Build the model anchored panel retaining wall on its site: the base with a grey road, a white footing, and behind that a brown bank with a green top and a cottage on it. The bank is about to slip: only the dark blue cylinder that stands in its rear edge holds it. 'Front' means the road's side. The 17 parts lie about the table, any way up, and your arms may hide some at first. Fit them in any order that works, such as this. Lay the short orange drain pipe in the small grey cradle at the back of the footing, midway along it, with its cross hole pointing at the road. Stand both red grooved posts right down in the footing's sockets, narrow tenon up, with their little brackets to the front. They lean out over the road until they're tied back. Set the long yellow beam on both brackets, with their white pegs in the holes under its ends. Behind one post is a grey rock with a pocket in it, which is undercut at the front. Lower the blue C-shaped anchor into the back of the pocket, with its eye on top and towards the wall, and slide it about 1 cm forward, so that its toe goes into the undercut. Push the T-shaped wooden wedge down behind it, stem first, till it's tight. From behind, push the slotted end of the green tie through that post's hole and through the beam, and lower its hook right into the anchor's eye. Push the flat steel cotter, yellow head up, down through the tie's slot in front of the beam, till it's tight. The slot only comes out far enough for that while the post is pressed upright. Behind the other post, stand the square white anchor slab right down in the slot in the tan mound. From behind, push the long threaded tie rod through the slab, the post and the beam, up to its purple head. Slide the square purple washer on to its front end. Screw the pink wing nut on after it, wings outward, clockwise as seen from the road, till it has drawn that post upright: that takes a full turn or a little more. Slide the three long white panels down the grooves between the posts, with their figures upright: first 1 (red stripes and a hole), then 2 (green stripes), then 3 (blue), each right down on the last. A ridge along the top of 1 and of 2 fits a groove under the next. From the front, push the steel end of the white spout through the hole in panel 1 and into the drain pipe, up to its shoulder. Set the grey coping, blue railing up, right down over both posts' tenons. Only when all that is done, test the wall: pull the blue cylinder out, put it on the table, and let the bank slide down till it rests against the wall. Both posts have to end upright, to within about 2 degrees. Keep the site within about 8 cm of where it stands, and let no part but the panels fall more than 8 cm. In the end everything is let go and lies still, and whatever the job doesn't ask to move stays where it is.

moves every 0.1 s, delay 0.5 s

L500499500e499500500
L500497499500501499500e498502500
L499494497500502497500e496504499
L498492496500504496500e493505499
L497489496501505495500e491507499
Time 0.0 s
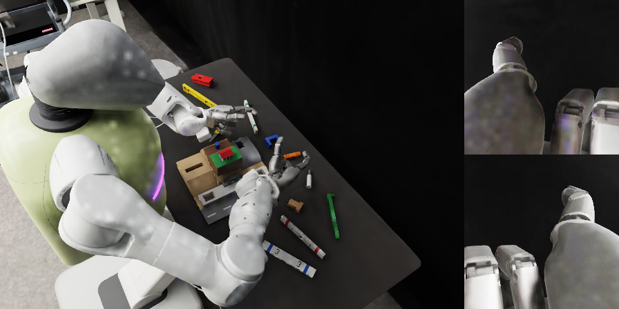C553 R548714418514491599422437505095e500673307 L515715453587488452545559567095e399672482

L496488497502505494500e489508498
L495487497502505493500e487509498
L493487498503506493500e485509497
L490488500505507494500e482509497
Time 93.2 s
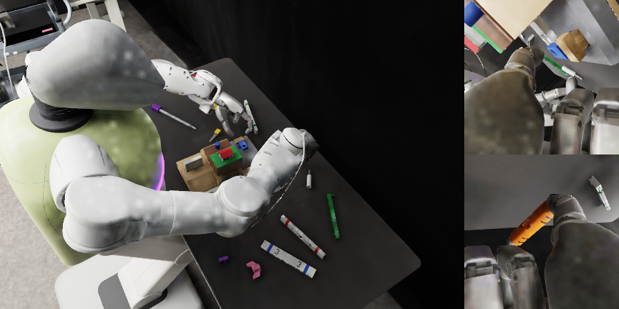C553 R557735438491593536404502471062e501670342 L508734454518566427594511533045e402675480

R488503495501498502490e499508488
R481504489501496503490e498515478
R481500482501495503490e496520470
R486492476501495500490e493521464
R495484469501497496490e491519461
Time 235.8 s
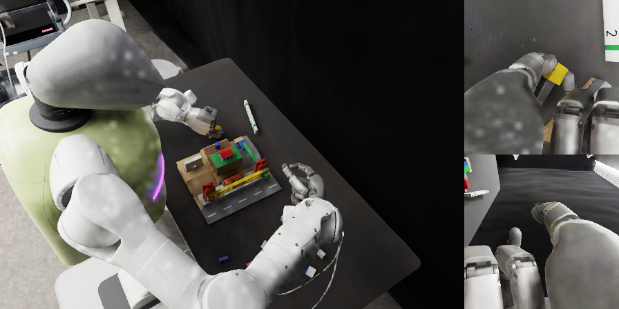C553 R542699390439515578433438459026e495664287 L488745471559560553573489432016e367700457

hold
L507495498502501499490e504500502
L523482493509505494490e513499507
L542464486517509486490e523496513
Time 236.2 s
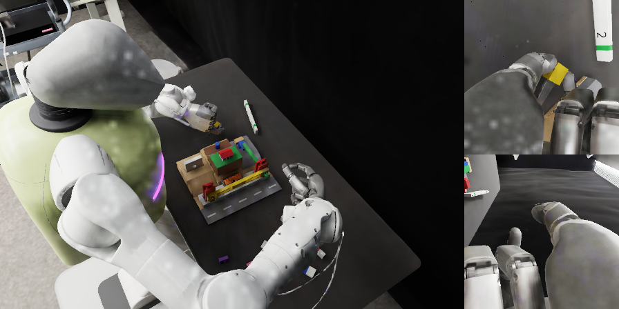C553 R542699390439515578433438459026e495664287 L488742471559560554573489432016e367699458

L555448477523513480490e532492518
L558437466527517477490e537488521
L552433456529520475490e538484521
L540436451528521476490e535481520
L527446451525520479490e529480517
L516461459520517483490e522483513
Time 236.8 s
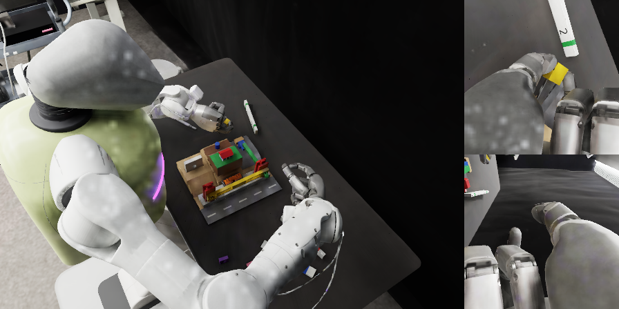C553 R542699390439515578433438459026e495664287 L501731466572541556564492423016e374698462

L507478475513511490490e513489508
L502491491505504497490e505495503
L501498498
hold
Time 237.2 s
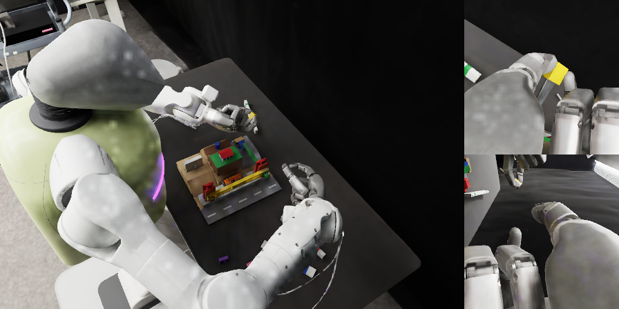C553 R542699390439515578433438459026e495664287 L520705447592491538538509408016e388692470

hold
hold
R497500511498498498500e503501506
R491500537495494494500e512504523
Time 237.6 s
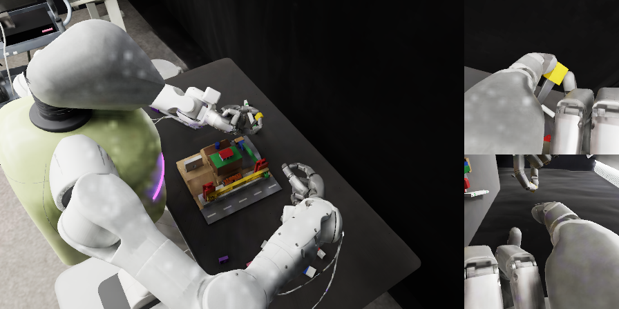C553 R542699390439515578433438459026e495664288 L523696438594474523528520406016e394688473

R484497566491490488500e520505543
R478491583489488483500e522502557
R475483584490489480500e520496561
R477481571492491482500e514492554
R484485545495495488500e507493536
R493493518498498495500e503497514
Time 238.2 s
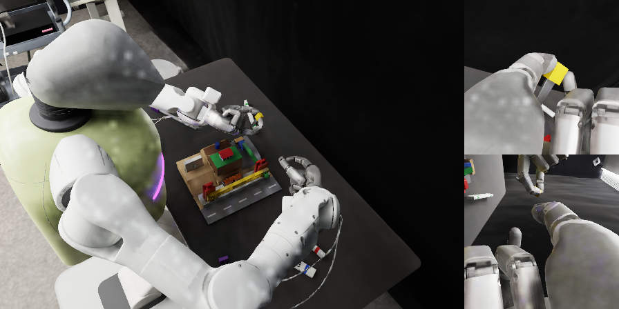C553 R539699400436524573431440459026e498665295 L523696438594475523528520406016e394688473

R499499503
hold
hold
hold
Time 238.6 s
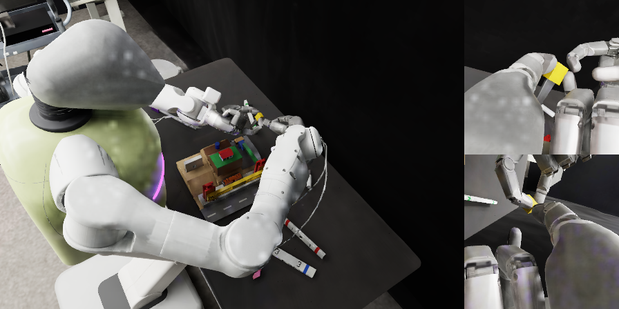C553 R530693431436549559424453456026e505664316 L523696438594475523528520406016e394688473

R498502502
R496503504
R495504505
R495504504
R496503503
R498502502e502493500
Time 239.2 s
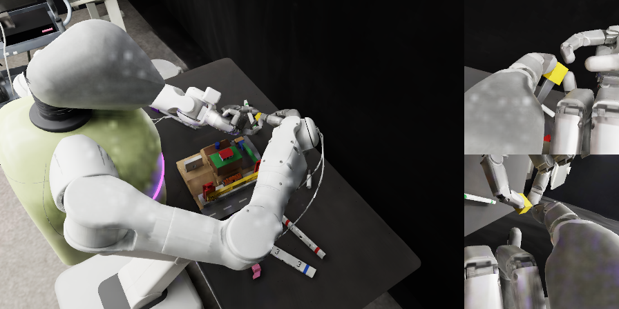C553 R529693434437552557423454456026e506663319 L523696438594475523528520406016e394688473

R498503503e502492500
R499501503
R497502502
R497502502
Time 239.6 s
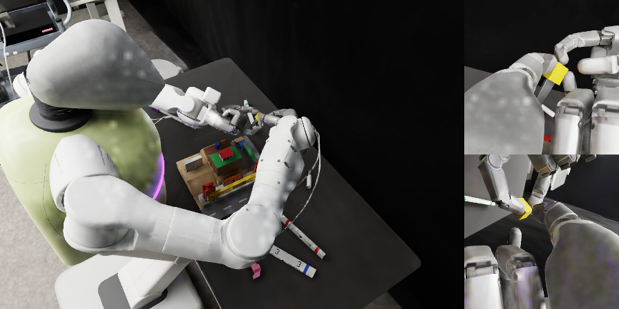C553 R528694436437552557423454456026e506664320 L523696438594475523528520406016e394688473

R497502502500501501500
R498502503
R498502503501500500495e502494501
R497502502501500500495e502493500
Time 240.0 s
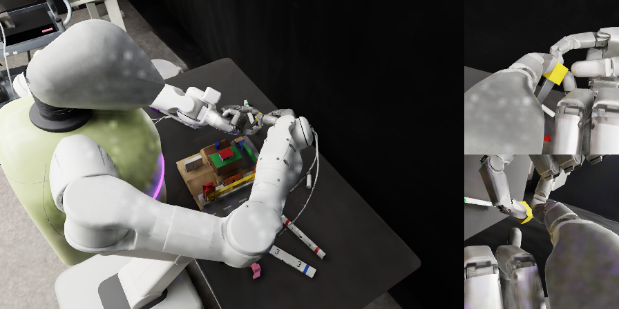C553 R527695437437552557423454456026e506662320 L523696438594475523528520406016e394688473

R498501502
R499501501
R499501502
R498502502
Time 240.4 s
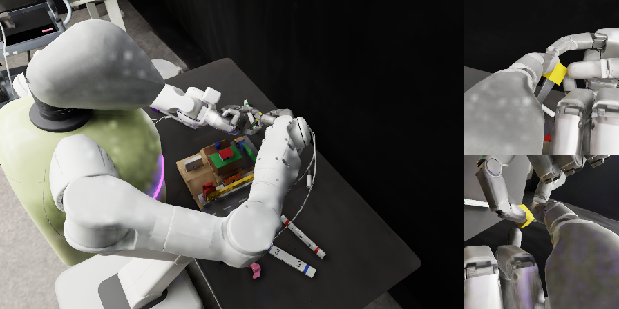C553 R525696438436551558423454456026e506662321 L523696438594475523528520406016e394688473

R497502502
R499501501500500500477
R500500501500500500477e501495501
R500500500500501500491e501495500
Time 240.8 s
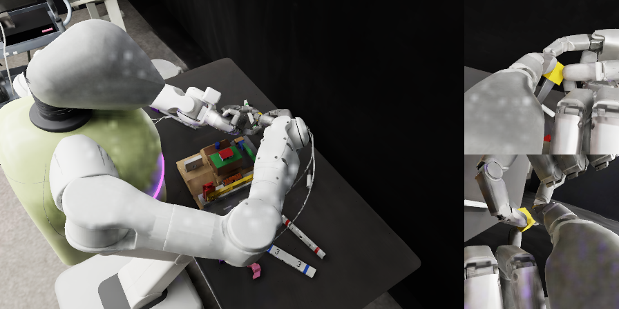C553 R525696438437551558423454456024e506661321 L523696438594475523528520406016e394688473

R500500500500501500491
R500500500500500500491
hold
hold
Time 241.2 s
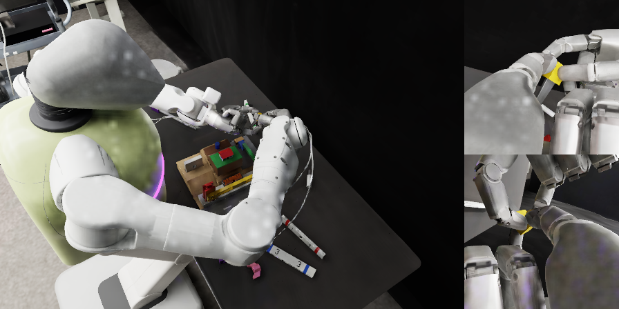C553 R524697439437551558423454456011e506661321 L523696438594475523528520406016e394688473

hold
hold
L500500500500500500514
L500500500500500500508
L500500500500500500506
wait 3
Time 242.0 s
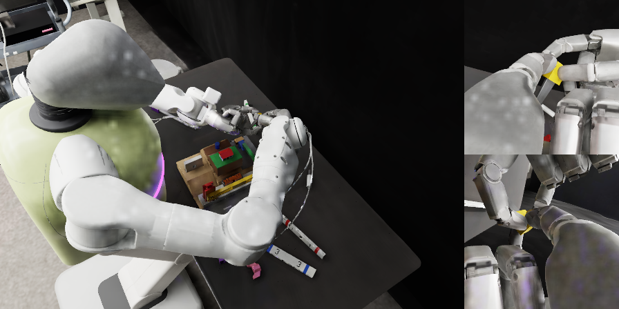C553 R524697439437551558422454456011e507660321 L523697438594475523528520406016e394688473

L498498500500500500514
L497497500500500500514
L493500499500500500507
L489503497
L488504497
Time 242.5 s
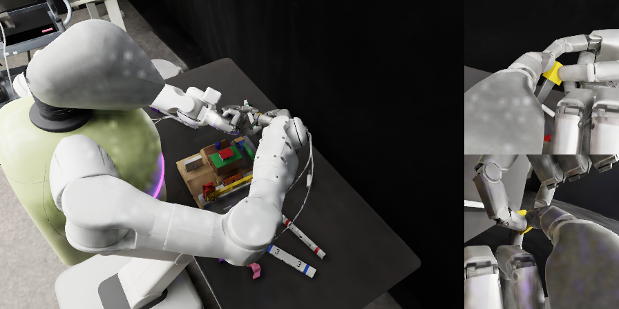C553 R524697439437551558422454456011e507660321 L523697438594475523528520406020e394688473

L493503499
L494503499
L492502498
L491503498
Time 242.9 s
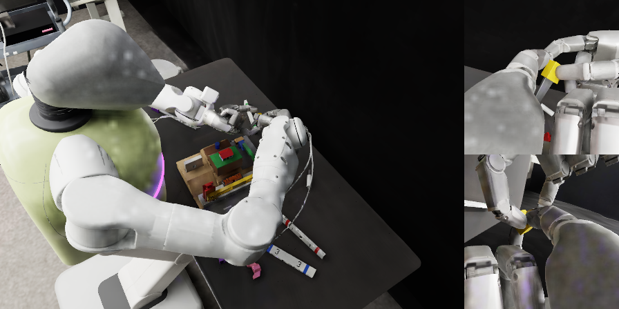C553 R524697439437551558422454456011e507660321 L521696437594474522528520406032e392687474

L492503499
L494502499
L491490498
L488479497
